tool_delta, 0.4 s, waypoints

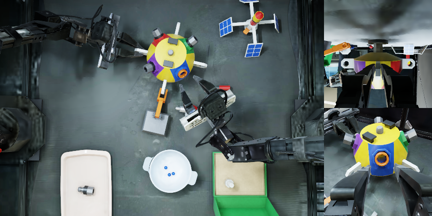R 63 792 127, -49 29 82, 86 1 51, 36. L -75 845 229, 93 29 -22, 23 0 97, 8. Camera 907, -1 100 8, 100 1 0

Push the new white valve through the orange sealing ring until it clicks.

R501486435542475475501 L500500500500500500492
